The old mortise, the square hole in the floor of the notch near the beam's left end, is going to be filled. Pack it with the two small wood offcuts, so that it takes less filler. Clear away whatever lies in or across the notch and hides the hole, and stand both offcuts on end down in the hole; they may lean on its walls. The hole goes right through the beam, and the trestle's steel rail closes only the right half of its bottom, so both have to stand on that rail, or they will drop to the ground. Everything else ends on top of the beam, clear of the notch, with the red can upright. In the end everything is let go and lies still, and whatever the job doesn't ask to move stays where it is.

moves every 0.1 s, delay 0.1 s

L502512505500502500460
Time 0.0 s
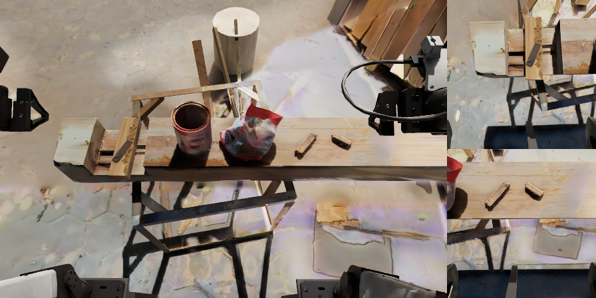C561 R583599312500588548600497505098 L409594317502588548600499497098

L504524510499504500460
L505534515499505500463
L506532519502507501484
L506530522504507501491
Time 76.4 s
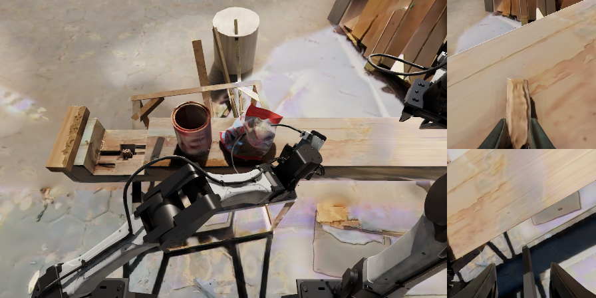C561 R610626331510598518589499454041 L564670342553543573581501441017

hold
hold
hold
hold
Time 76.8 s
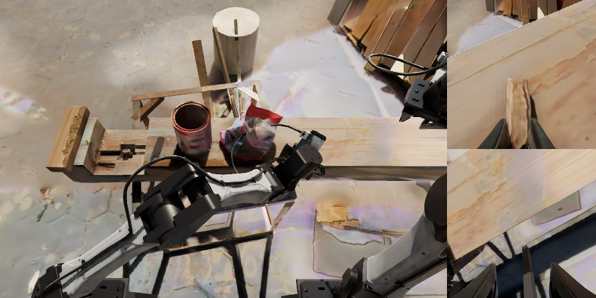C561 R610626331510598518589499454041 L563671342552543573581502441017

L499485497
L499469494
L494459486500501499490
L488449479500502499490
L483449471500504498490
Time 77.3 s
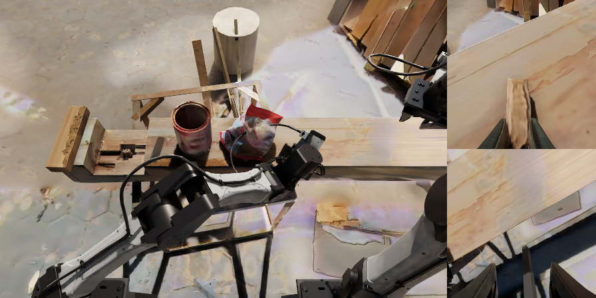C561 R610626331510598518589499454041 L561669341551546573581503442017

L481453467501505497490
L479464464500505497490
L479471464500506496490
L479473464500506496490
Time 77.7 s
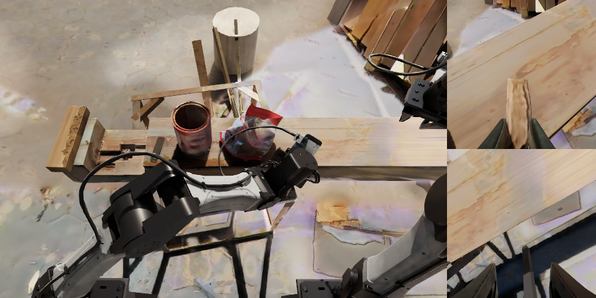C561 R610626331510598518589499454041 L554661331552549570579504439017

L480470464500507495490
L479467466500506494490
L478466467499506493490
L475468470498504494490
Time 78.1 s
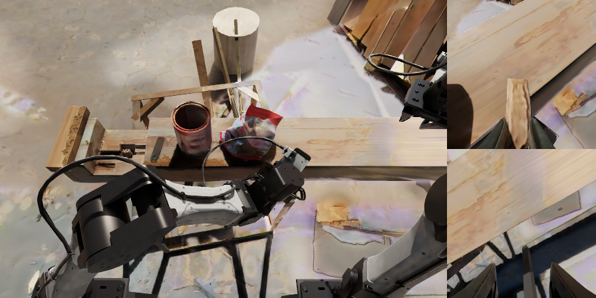C561 R610626331510598518589499454041 L544659320554552567576505435017

L472471472497503495490
L468474477495501496490
L464478480493500498490
L460483485491499500490
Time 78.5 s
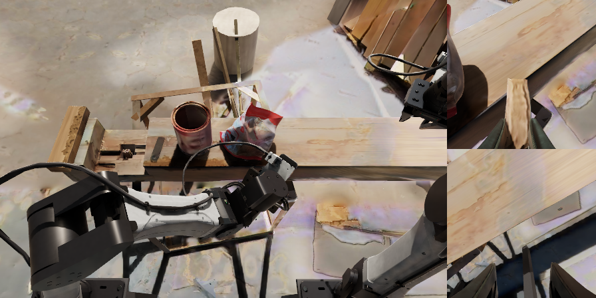C561 R610626331510598518589499454041 L535653313555553564575502434017

L456488488489497502490
L453493493488495503490
L450496498486494504490
L449498501485493505490
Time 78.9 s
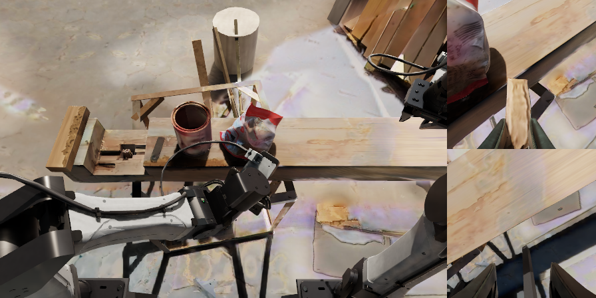C561 R610626331510598518589499454041 L523648310552559562578497437017

L449500502485492506490
L449501501485492506490
L448503500484492507490
L447504500484492507490
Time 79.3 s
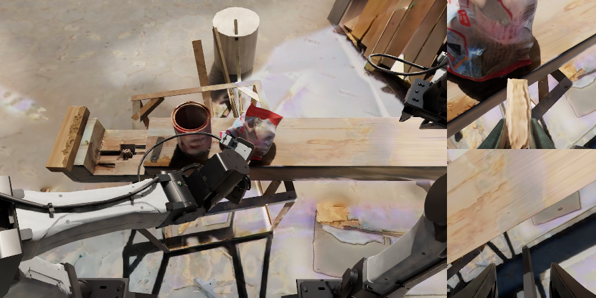C561 R610626331510598518589499454041 L510646314543568559584493447017

L448503500483493506490
L450501499484493506490
L452498499484493505490
L454495499485493504490
